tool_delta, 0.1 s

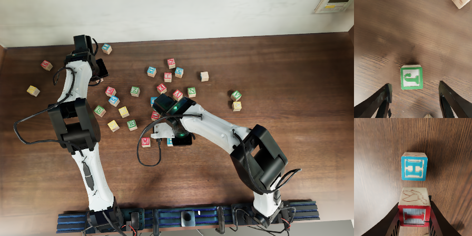R 7 846 251, 1 100 -1, -7 1 100, 30. L -339 854 524, -17 92 36, 90 -1 43, 57. Camera 908, -1 93 36, 100 1 0

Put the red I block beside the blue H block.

R498499501500500501485 L498498508501499499501
